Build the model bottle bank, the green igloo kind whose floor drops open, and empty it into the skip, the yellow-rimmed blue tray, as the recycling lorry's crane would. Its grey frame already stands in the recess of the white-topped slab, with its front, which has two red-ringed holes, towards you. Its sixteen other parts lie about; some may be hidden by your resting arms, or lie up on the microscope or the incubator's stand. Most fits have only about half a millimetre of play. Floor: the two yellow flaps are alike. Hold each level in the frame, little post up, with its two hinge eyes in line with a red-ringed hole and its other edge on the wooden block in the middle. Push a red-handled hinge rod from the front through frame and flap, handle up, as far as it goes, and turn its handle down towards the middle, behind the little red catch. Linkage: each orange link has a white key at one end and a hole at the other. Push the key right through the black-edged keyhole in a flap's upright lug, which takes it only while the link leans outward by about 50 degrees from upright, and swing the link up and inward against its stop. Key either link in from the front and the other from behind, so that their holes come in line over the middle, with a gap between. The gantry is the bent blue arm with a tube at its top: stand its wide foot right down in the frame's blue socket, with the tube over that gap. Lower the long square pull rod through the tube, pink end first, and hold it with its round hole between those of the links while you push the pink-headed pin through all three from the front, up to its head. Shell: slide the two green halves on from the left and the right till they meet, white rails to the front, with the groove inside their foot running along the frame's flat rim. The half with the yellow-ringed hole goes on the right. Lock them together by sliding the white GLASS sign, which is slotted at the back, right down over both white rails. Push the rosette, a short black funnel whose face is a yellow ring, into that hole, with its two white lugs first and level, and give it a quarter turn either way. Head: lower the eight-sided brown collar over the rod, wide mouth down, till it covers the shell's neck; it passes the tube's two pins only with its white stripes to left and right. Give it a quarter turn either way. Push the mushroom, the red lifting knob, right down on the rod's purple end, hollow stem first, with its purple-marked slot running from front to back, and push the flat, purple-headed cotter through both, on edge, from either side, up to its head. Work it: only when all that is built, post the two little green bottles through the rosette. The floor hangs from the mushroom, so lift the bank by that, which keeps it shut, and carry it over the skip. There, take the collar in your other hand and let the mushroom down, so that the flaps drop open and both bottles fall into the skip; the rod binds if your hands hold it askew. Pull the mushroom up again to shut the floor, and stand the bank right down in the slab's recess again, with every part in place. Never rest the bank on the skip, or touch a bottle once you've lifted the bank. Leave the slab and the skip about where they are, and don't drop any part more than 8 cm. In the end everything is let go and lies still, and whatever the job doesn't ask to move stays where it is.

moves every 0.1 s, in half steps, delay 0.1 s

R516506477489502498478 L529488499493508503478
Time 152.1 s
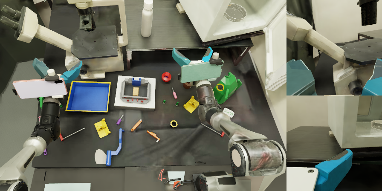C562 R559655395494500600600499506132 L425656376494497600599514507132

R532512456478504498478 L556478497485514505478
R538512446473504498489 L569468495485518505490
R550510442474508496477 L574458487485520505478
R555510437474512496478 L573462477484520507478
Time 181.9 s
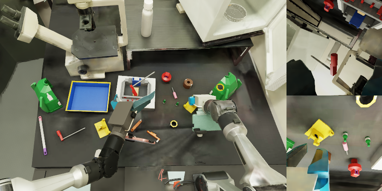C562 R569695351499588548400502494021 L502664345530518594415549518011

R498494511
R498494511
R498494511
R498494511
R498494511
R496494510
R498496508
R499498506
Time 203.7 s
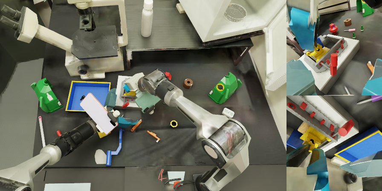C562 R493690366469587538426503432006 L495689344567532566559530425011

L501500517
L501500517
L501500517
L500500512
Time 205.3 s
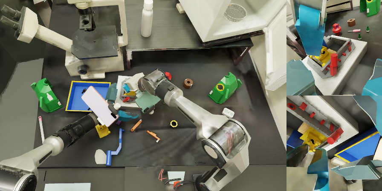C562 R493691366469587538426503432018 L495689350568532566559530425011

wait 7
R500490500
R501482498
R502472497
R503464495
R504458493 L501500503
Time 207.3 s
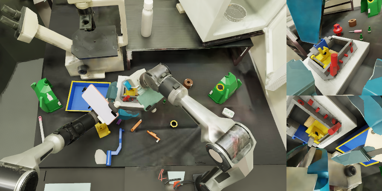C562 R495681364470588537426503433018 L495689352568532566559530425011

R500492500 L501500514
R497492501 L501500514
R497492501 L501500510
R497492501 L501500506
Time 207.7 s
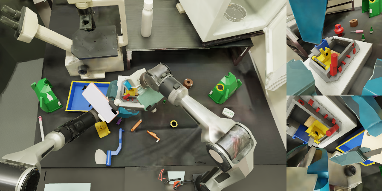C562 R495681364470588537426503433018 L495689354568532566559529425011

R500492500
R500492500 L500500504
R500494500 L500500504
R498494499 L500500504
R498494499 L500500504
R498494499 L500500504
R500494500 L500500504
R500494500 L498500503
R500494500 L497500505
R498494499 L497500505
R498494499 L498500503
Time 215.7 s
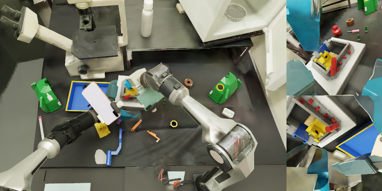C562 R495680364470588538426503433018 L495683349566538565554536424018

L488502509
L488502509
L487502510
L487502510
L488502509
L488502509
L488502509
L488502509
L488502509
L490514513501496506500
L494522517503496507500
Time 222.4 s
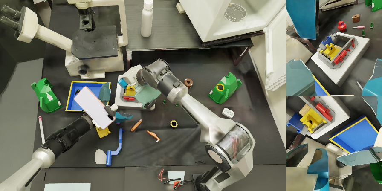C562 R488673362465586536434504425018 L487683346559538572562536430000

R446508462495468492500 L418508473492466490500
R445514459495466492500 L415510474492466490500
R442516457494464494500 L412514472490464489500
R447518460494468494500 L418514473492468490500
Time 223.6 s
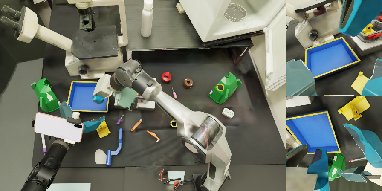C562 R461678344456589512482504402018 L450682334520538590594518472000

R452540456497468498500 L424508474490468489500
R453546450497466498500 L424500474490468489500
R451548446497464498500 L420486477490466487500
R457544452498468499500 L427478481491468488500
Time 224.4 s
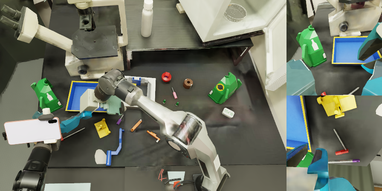C562 R445690330455589495517503402018 L427676329493545589600505505000

R460544447499468502500 L425458501487472490500
R460542450501470503500 L426458506488472493500
R471532463501478503500 L446478504489480495500
R474528470501480503500 L454498507489484495500
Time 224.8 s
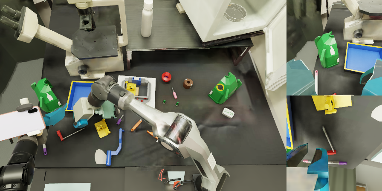C562 R440696322455589487533503406018 L416667330482548586598501520000

R476524474500482504500 L452508510489486495500
R478522475500484504500 L453512511490486496500
R481520477499486502500 L462510512492488498500
R485520482499488502500 L469508509492490498500
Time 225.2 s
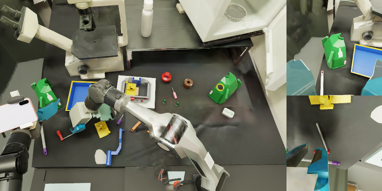C562 R436698318455588484541505409018 L409666332477553582596500528000

R487518483499490502500 L471506506494492499500
R492518483497490501500 L474506505494492499500
R492518483498492499500 L476508501494492499500
R491518485500492500500 L477506503496492500500
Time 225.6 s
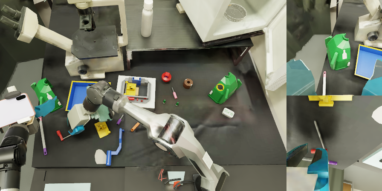C562 R435700317454587482545506411018 L406667334474555579595500531000

R492516483498492499500 L476506501496492500500
R494514487498494499500 L478506501496494500500
R496514491 L484506499
R501514491 L490506496
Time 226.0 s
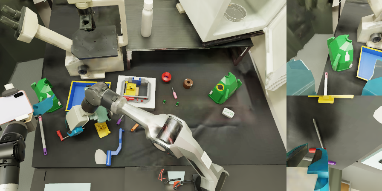C562 R433700316454587482548506412018 L403668335472556578594500533000

R501512491 L493506496
R501512491 L495506497
R501512491 L495506497
R501512491 L495506497
R501510491 L495506497
R501506494 L493506496
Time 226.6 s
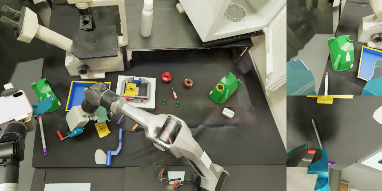C562 R433701315455587481548506412018 L403668335472556578594500534000

R502502497 L495504497
L495504497
L497504498
L497504498
L497504498
L497504498
L497504498
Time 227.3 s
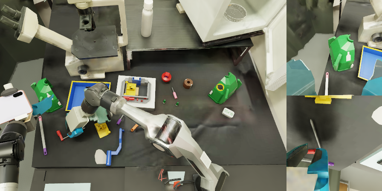C562 R433702314455587480549505413018 L403668335472557577594500534000

L497504498
L497504498
L497504498
R498512496499496502500 L497504498
R497520493499492502500 L497504498
R496524491499492502500 L497504498
R499522494 L498502496
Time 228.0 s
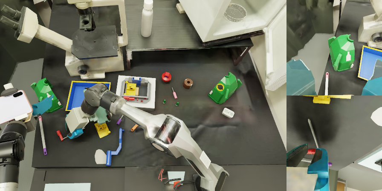C562 R433703313456587478552505414018 L403668335472557577594500534000

R498520499 L498502496
R496520502 L497502498
R493522503
R493518503
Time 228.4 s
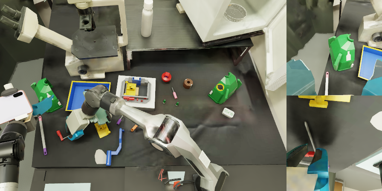C562 R433706312456587477553504415018 L403668335472557577594500534000

R496516502
R496516502
R498512503
R498510503
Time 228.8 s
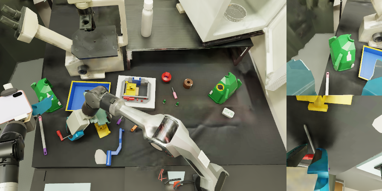C562 R433708313456587477553504415018 L402668334471557577594501534000

R499508502
R499506502
R499506502
R498504503
R498504503
R499504502
R499504502
hold
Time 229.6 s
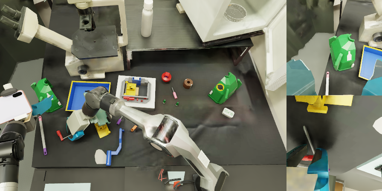C562 R432708313456587477553505415018 L402668334472557577594500534000

hold
hold
hold
hold
hold
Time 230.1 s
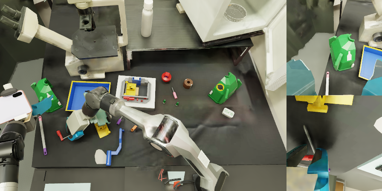C562 R432709313455586477552505415018 L402668334472557577594500534000

R502502501500498500494
R502502501500498500494
R502502501500500500491
R500500500500500500492
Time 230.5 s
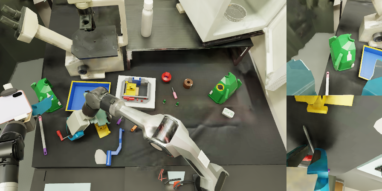C562 R432709313455586477553505415011 L402668334472557577594500534000

R499498502500500500494
R499496502
R499496502
R499496502
R499496502500500500504
R499496502
R499496502
R498496503
R499496502
R499496502
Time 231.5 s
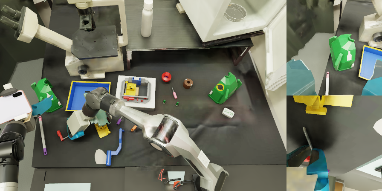C562 R432709313455587477553505415003 L402668334472557577594500534000

R499496502
R499496502
R499496502
R501496503
R501496503
R500496500
R500496500
R502496501
R502492501
R501490503
R502480501
R502468501
R505446515516500505500
R509426531530500512500
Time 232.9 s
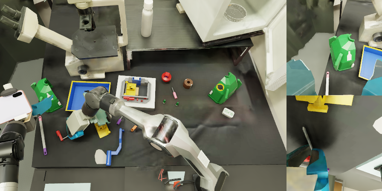C562 R433708312456587477553505416003 L402668334472557577594500534000

R506434529528500512500
R509430539532500513500 L531496496511508502514
R519432545537500513500 L561492493518518504509
R521444539533500511500 L561490493520518505500
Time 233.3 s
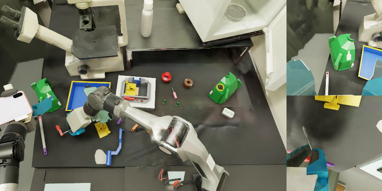C562 R435699317452587490553520418003 L404668334473556578594500533008

R529444544536500510500 L564494492525520506505
R541442551541502509500 L566496489531520507506
R535452543535502508500 L553498490526516507500
R543454545536502506500 L553498495527518505508
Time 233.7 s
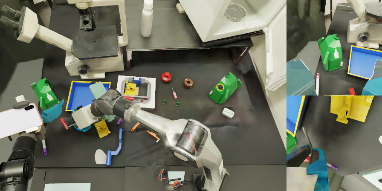C562 R441693322449586506553536423003 L414668332480545587597499523014

R552458549538502507500 L555496499529520506508
R553462544534504507500 L555496499527520505500
R558466547535502505500 L560492502525522506508
R562468548536502506500 L567488506523524505508
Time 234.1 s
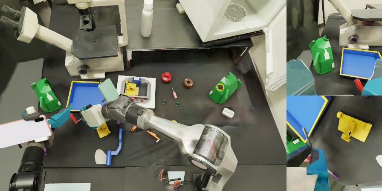C562 R450690327448583521553550432003 L421670331487533594599499514024

R568470549536504506500 L570486508521526504500
R574474552536504506500 L575486508520528503508
R577476550535502508500 L576484509517530503508
R578478548535500508500 L579484509515532502500
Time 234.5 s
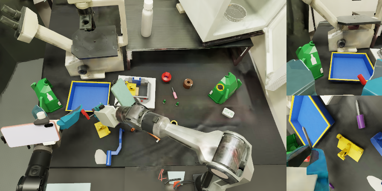C562 R462689333448578535554561442003 L431668333498523597600500501035

R551478536526500507500 L560486506510526499500
R549478530525498509500 L565494505506528499500
R559478527528494508500 L574496506504532498500
R573482526532492508500 L581496505504534498500
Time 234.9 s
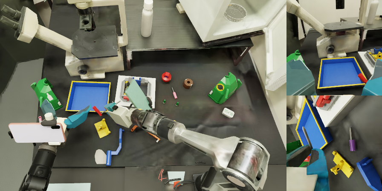C562 R474690337447572545555569453003 L441665335511517598599502488036

R576482521534488509500 L593490505504538498500
R574480513536484510500 L598484509503538499500
R556476508531484510500 L583482506504534498500
R547464508532482513500 L586480506504536498500
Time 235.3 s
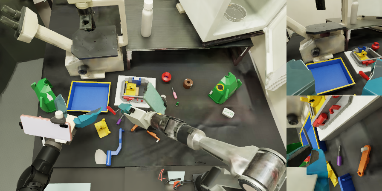C562 R488691339442563551557577469003 L453664336529517594596502471036

R542452507533480515500 L593482505503538499500
R529454502528480515500 L578484503501532498500
R528442508529478513500 L581484503501534498500
R530428516534478514500 L591486502498540499500
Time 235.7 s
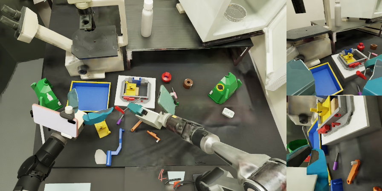C562 R496687340434552554555583488003 L465663338544516588589502455037

R524436515528484512500 L575486499501534498500
R526436516527484510500 L575490497501532498500
R534432525529486506500 L575490497500534500500
R538432530530486504500 L572490497500534500500
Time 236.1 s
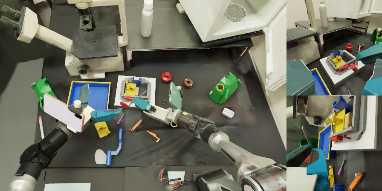C562 R501679343426540554551586505003 L475662340559517579580501440037

R538428533534488502500 L569490498500534500500
R538434533531490500500 L564494495498532499500
R538444530526492500500 L558496493499528497500
R533454527522494499500 L550496491499524497500
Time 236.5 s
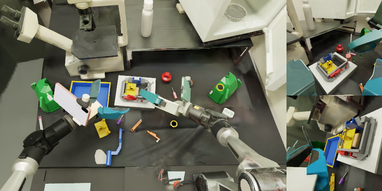C562 R508669348423531556549584522003 L484661342570518569570502428037

R523468519514494499500 L539496491499518497500
R513480513509496501500 L537496493500518500500
R507488507 L537498493500520500500
R503490507 L537498493499520497500
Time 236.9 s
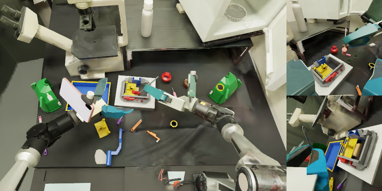C562 R511665351421527556549582530003 L489661342576518562563502422037

R501492506 L534500490499518497500
R503492507 L532498489499516497500
R503492507 L532498489500516500500
R503492507 L532498489500516500500
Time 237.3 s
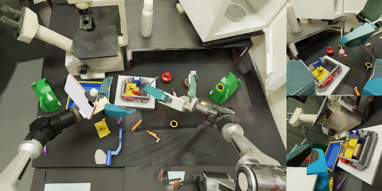C562 R511665350421527555549582531003 L493662343581518556557501418037

R503492507 L528498489498514499500
R503492507 L522498488499510497500
R501492506 L516496489499506497500
R501494503 L515496488
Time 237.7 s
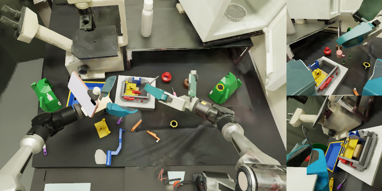C562 R511664351421526556549582531003 L495662343583519553553502415037

L512496488
L511496490
L511496490
L511496490
L511496490
L511496490
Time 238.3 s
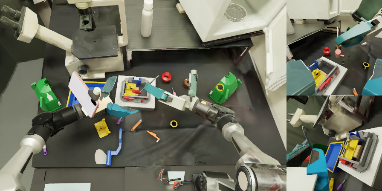C562 R511664351421526556549581531003 L496662343583519552553502415037

L507496493
L504496493
L503498495
hold
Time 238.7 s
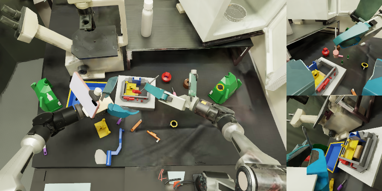C562 R511664351421526556549582531003 L497662342584518551552502414037

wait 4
L509504501498502496500
L517510503496504495500
L514510504
L514510508
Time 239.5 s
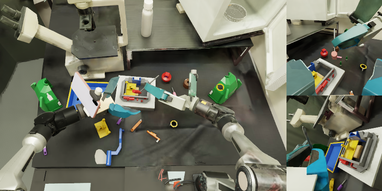C562 R511664351421526556549582531003 L498662342585517550551499414037

L514504511
L515502514
L512502519
L510504522
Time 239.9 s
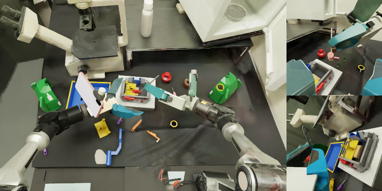C562 R511664351421526556549582531003 L501663342586516548549498413037

L510504522
L506504520
L501504517
L498502515
